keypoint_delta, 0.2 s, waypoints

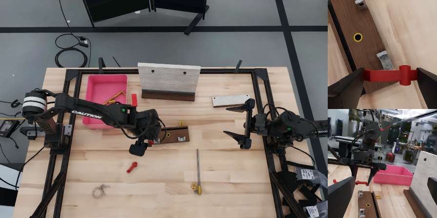R 228 830 331, -98 -6 17, 18 -18 97, 80. L -57 973 309, 41 91 -6, -31 8 -95, 55. Camera 1041, -1 91 41, 100 1 0

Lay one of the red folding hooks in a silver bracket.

R500500500500501500500501500 L505498502525494551487502476
